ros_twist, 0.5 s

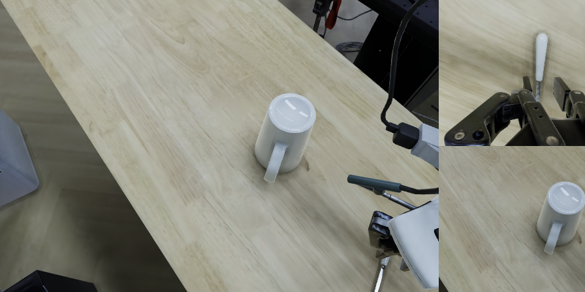R 556 179 43, 0 0 -100, -35 94 0, 31. Camera 791 70 535, -30 -34 -89, -75 66 0

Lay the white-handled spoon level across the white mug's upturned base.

twist: {linear: {x: 0.000, y: -0.001, z: -0.019}, angular: {x: 0.00, y: 0.00, z: 0.00}}
gripper: {position: 0.032}
